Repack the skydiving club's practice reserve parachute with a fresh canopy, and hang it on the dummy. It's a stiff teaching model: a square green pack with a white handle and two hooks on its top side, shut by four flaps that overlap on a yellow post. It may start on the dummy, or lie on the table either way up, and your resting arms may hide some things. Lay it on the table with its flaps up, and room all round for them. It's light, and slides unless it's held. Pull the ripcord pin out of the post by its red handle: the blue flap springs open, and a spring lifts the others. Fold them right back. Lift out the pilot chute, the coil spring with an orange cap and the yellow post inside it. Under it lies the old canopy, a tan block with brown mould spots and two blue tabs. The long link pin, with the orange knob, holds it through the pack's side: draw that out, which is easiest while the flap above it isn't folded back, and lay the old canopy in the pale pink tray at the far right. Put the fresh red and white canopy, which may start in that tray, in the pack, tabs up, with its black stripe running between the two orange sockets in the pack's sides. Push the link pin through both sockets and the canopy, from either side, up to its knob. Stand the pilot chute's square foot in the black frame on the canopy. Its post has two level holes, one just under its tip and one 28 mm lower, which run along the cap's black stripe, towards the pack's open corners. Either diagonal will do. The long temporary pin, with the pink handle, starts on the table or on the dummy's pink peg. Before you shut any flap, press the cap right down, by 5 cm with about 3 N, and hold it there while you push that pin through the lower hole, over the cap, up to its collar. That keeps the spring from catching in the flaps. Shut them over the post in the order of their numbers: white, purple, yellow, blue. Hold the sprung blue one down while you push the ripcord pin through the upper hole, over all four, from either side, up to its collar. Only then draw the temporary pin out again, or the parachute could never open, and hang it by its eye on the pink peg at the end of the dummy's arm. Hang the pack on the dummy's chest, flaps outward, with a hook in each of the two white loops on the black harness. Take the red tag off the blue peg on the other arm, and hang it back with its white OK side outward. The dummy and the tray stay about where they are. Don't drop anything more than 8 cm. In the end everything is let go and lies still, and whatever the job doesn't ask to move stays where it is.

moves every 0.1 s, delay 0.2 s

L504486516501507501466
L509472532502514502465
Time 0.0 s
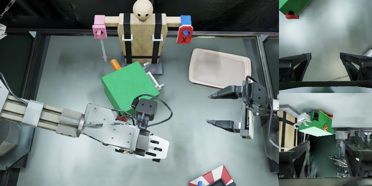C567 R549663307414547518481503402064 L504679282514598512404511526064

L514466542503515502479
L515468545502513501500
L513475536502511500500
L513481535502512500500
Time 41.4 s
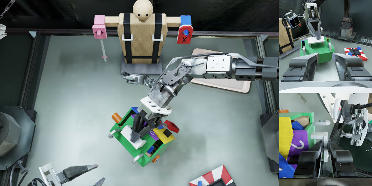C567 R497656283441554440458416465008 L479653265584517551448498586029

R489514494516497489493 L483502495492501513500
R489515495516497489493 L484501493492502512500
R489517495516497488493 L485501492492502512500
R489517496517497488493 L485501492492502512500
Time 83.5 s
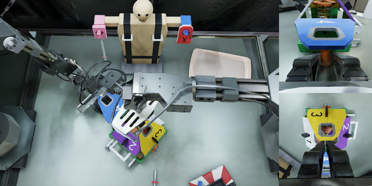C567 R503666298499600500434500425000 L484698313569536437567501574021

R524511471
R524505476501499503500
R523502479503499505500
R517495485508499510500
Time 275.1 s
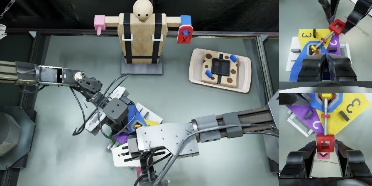C567 R504679277501600499598500518035 L494679295557571458559499580000

R498499510 L498507500
R498499507 L498507500
R498499507 L498507501
R498500508 L498507501
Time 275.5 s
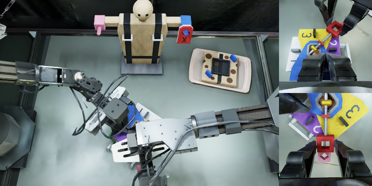C567 R503679280500600499598500518035 L494679295557571458559499580000

R499500507 L498507500
R499499508 L498507500
R499499508 L498507500
R498499510 L498507501
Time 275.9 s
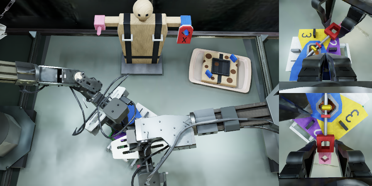C567 R503679282500600499598500518035 L494679295557571458559499580000

R498500510 L498507500
R499500507 L498507500
R499500506 L498507501
R500499506 L498507500
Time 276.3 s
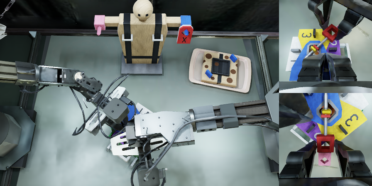C567 R502679283500600499598500518035 L494679295557571458559499580000

R500499506 L498507501
R500499505 L498507501
R500499505 L498507500
R499499504 L498507500
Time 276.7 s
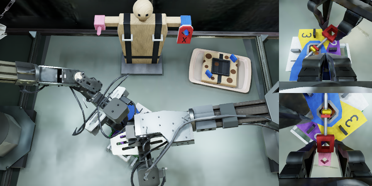C567 R502679284500600499598500518035 L494679295557571458559499580000

R499499504 L498507500
R500500503 L498507500
R500500503 L498507500
R500500502 L498507501
L498507500
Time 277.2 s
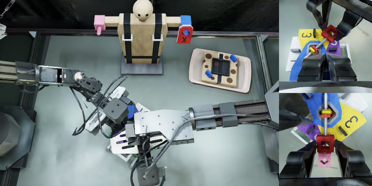C567 R502679284500600499598500518035 L494679295557571458559499580000

L498507501
L498507500
L498507500
L498507500
L498507501
L498507500
L498507501
L498507500
L498507500
L498507500
L498507501
R500500501499500499517 L489496507499498502540
R500501501499500499517 L480486513498498502540
R500501500500500499515 L482485512498498501540
R500500493 L481480514499498500525
R501500488 L478476515499498501512
R501500488 L482480513
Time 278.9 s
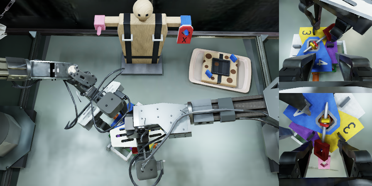C567 R502679288501600499599499516051 L489675298555572458561500580047

R501485488 L484488502500504503500
R501470489499498500500 L485492493502510505500
R501472488 L490491493502509504500
R502471495494503503500 L493492490502510504500
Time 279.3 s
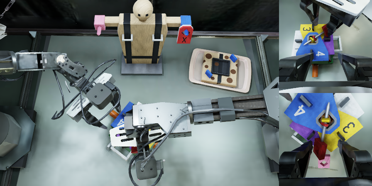C567 R502677289502600500599498516052 L483670301551574456564501577055

R503469503490508504500 L492493485503513506500
R503474511487513505500 L491493482505515507500
R504482515486515505500 L490494481506516507500
R505489512485515504500 L490495481507515508500
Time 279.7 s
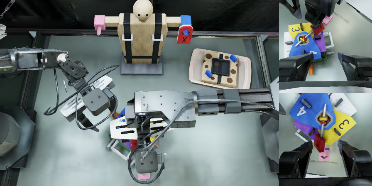C567 R503669291500600493600500510052 L478668297538580453575503566055

R506493510484514504500 L490493481508515508500
R505493509484514504500 L490494481510514507500
R505493510485514504500 L490494481510514507500
R505493510485514504500 L490493480511513506500
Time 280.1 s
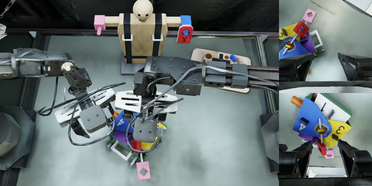C567 R504667300493597477599505490052 L473667291520588456587505549055

R504493510485514504500 L490493480512513505500
R504493510484514504500 L489493479513512504500
R504492510484514504500 L490492479514512503500
R504492509486513504500 L490493480514510502500
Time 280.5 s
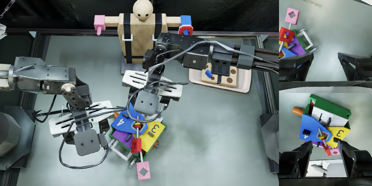C567 R506666308483592463595506470052 L469666285504595468594507534055

R503493505488511504500 L492493482513508501500
R501493501489509504500 L493494486510506500500
R500494495492504503500 L497495491505503499500
R500494494494503502500 L498496492504502499500
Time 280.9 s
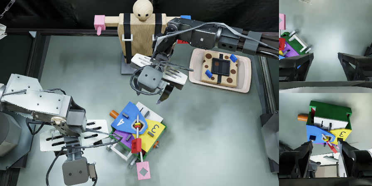C567 R507665315473585454588503453052 L464664280498599486597505522055

R499494493494503502500 L499496492504501499500
R499494494494504502500 L497496490505502499500
R500495496494504502500 L497496490505502499500
R501495496494504502500 L497496491505502499500
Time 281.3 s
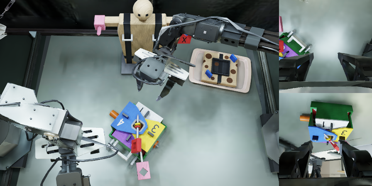C567 R508665318468581451585502448052 L463663278497600494598504519055

R500494495494504502500 L498496491504502498500
R499494493496502502500 L499497493
R498494489497500501500 L501497495
R499495487 L501498497
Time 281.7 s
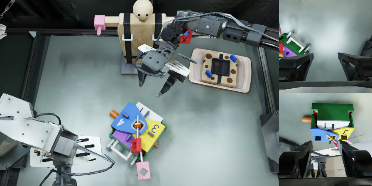C567 R508665321464578449582500443052 L461663276497600502599502515055

R498495487 L501498497
R498495487 L502497497
R498495487 L502498497
R498495487 L502498497
R498495487 L501498497
R498495487 L501498497
R499496490 L501498497
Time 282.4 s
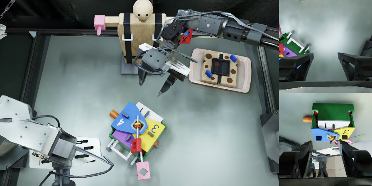C567 R508664321463577449581500442052 L461663275498600503599502514055

R499498491 L501498497
R499499493 L502498497
R499499495 L501499498
R499499495 L501499498
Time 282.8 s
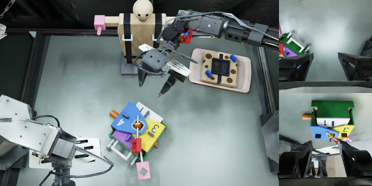C567 R508663320463577448582500442052 L461662275498600502599502515055

R499500495 L501499498
R499499495 L501499498
R499499496 L501499498
R500499497
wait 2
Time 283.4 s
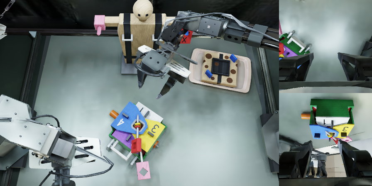C567 R508663319463577447582500443052 L461662275498600502599502515055

hold
hold
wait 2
R492507496500500500460 L514503499
R485513493500501500460 L529505497500501500500
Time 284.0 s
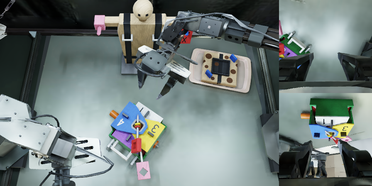C567 R508663318463577447582500443052 L462662275498600501599501515055

R480519489500501500462 L538508497
R477521489500501500482 L541509498
R478522491 L542509498500501501500
R480523493 L541510498
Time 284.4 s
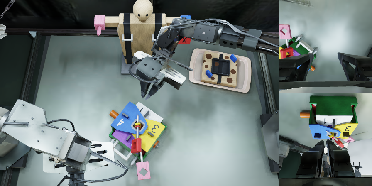C567 R504666315463576447582500442001 L471663273499600501599501514055

R486520497 L541510498500501501500
R490519500 L541509499
R494517502 L540509498500502501500
R496517503 L538508499
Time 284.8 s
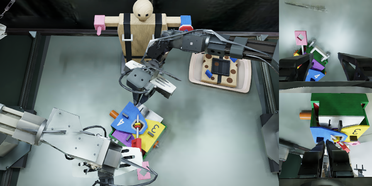C567 R499673312463576447581500442000 L486666270499600501599501513055

R498513502 L526505501
R500513501 L521508502
R500512500 L519509502
R500512500 L518509502
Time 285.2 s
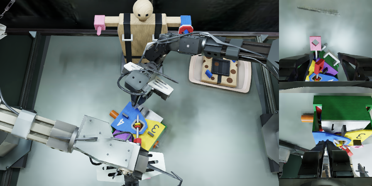C567 R497676312462576448581501441000 L498668268499600501599501512055

R500510500 L513507502500501501500
R501511500 L508508503
R501511500 L503509503
R501511500 L502509504
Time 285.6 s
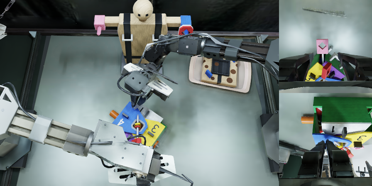C567 R497677312461576448581501441000 L503672268498600501599502511055

R501510501 L501509504
R500510501 L499510505
R500510501 L497512504
R500509500 L497512504
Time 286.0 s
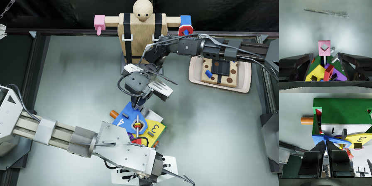C567 R497678312462576448581501441000 L504674267499600500599501511055

R500508500 L497509504
R501508500 L496506505
R501508500 L496505505
R501508500 L497504505
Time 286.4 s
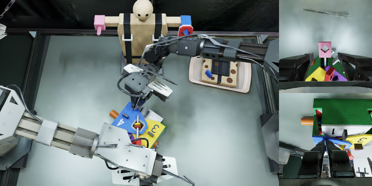C567 R497678312461576448581501441000 L505676267499600500599501511055

R501508500 L496504505
R501508500 L496504505
R501508500 L496504505
R501508500 L497504504
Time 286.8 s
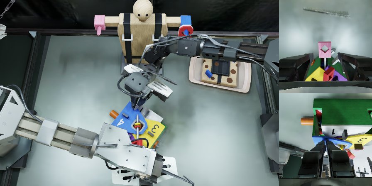C567 R497678312461576448581501441000 L505676267499600500599501511055

R501508500 L496503505
R501506500 L498502503
R501506500 L498503503
R501506501 L498503503
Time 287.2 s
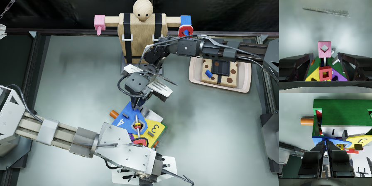C567 R497679312461576448581501441000 L504676268499600500599501511055

R501506501 L497502503
R501505501 L497502503
R501506501 L498502503
R501506501 L498502503
R501506501 L498502503
R502506501 L498502503
R501505501 L498502503
R501505501 L498502503
R502506501 L498502503
R502506501 L498501503
R501505501 L498501503
R501505501 L499501503
R501505501 L499502503
R501506501 L498509503
R501505501 L498515503
R502506501 L499518502
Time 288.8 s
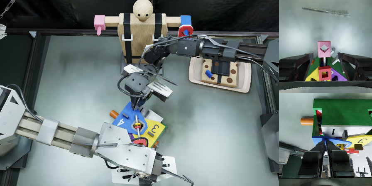C567 R497679312461576447581501441000 L504677268499600500599501511055

R501506501 L498513502
R501505501 L498512501
R501506501 L498511502
R501505501 L498512502
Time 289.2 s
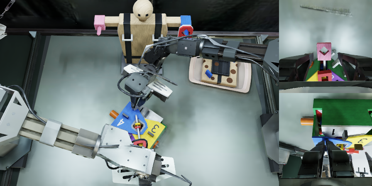C567 R497679312461576447581501441000 L504681268499600500599501511055

R501506501 L498511502
R501505501 L498511502
R501505501 L498511502
R501505501 L498508501
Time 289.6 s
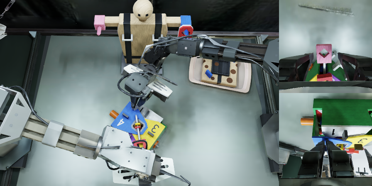C567 R497679312461576447581501441000 L504684268499600500599501511055

R501505501 L499505502
R502506501 L498503502
R501506501 L498502501
R502506501 L498502502
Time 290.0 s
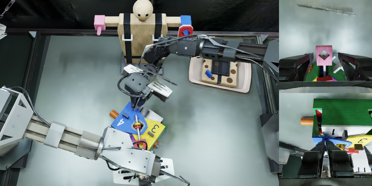C567 R497679312461576447581501441000 L504686268499600500599501511055

R502506501 L498502501
R501505501 L498502502
R501506501 L498502501
R502506501 L498502502
R501505501 L498502502
R501505501 L498502502
R501506501 L498502502
R502506501 L499501502
R501505501 L499501502
R501505501 L499501502
R501505501 L499501502
R502506501 L499501502
R501506501 L499501501
R501505501 L498501501
R502506501 L499501501
R501505501 L498501501
R502506501 L498501501
R501505501 L498501501
R501505501 L498501501
R501505501 L498501501
R501506501
R501505501 L499500500500500500460
R501505501 L500500501500499499460
R501505501 L500500501500499499460
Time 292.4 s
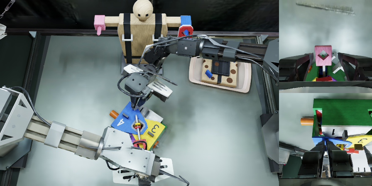C567 R497679312461576447581501441000 L504687268498600500599502511048

R501505501 L500499501500500500465
R502506501 L501498500500500500465
R501505501 L501497501500499499465
R501505501 L501498501
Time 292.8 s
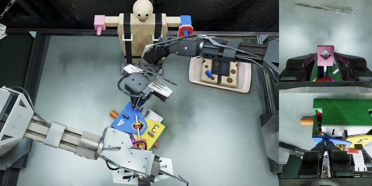C567 R497679312461576447581501441000 L503687268498600500599502511036

R502506501 L501498500
R501505501 L501497501
R501506501 L501497501
R501506501 L501498501
R501505501
R501506501 L501497501
R501505501 L501497501
R501505501
R501505501
R501505501
R501505501
R501505501
R501505501 L501499493
R502506501 L502499487
R501505501 L503499481
R501505501 L504499477
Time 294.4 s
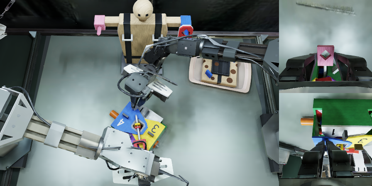C567 R497679312461576447581501441000 L504687268498600500599502512036

R501506501 L504502474
R502505501 L503503470500503500490
R502506502 L504503460500503501490
R501505502 L504504454
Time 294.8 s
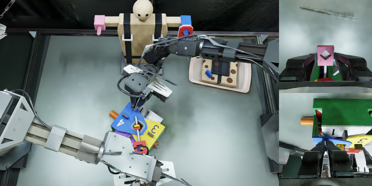C567 R497679312461576447581500441000 L505686265499600501599501514036

R501505502 L504504453500503501490
R502506502 L503504457499504500490
R502505503 L502506464499503501490
R501505503 L502506479
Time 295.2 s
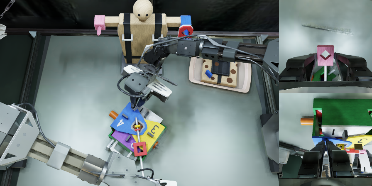C567 R497679312461575447581500441000 L506686253499600501599501513036

R502505503 L501505480
R502505503 L502505480
R502505503 L502504481
R502505503 L501505482
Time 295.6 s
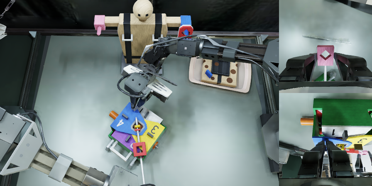C567 R497679312461575447581500441000 L507686247499600501599501513036

R502506502 L501505484
R502505503 L501505485
R502505503 L500505485
R502505503 L501504485
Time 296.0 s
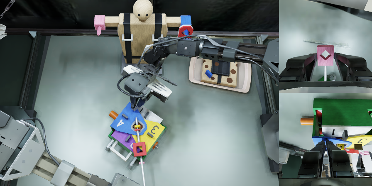C567 R497679312461575447581500441000 L508686243499600501599501513036

R502505503 L500504488
R502505503 L500504491
R502505503 L500505492
R502505503 L499505493
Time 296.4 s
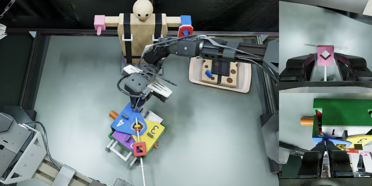C567 R497679312461575447581500441000 L508686241499600501599501513035

R502505503 L499505493
R502506502 L500504493
R502505503 L499504493
R502505503 L499504493
R502506502 L499504493
R502505503 L499504493
R502505503 L499504493
R501505503 L499504493
R502506502 L500504494
R502505503 L500504495
R502505503 L500503495
R502505503 L500503496
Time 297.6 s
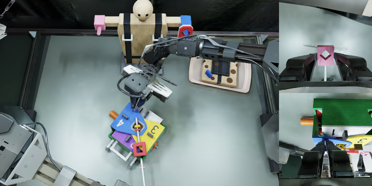C567 R497679312461575447581500441000 L508686240498600501599501512035

R501505503 L500502496
R502505503 L500502496
R502505503 L500503496
R502505503 L500503496
R502506502 L500502496
R502505503 L499502497
R501505503
R502505503
R502505503
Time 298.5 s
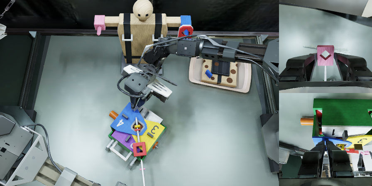C567 R497679312461575447581500441000 L508687239498600501599502512035

R502505503
R504498506501500499540 L493487500
R507491510501500499540 L487473500
R508488511501500499540 L484464499
R508482514501500500531 L480461504500497496490
R506474517501501501518 L477461509500494495490
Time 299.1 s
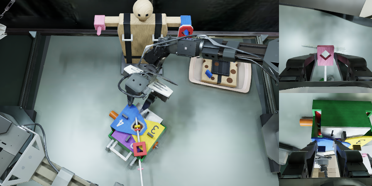C567 R498679312463576447582499443037 L506683239498600501599502511035

R505472518501502502507 L478464511500494494490
R504466518502502503500 L483473518501490491490
R504463518502502503500 L487480525502486488490
R504459518502502503500 L490485529502483486490
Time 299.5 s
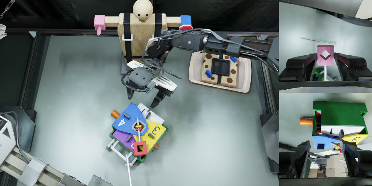C567 R501675315465576446582497443061 L499672241503600501598497518035

R505458518502502502500 L492489531502482485490
R507459519504500501500 L493490531501483485490
R509461520506498501500 L493491532502483486490
R512465521509495501500 L493492533502482486490
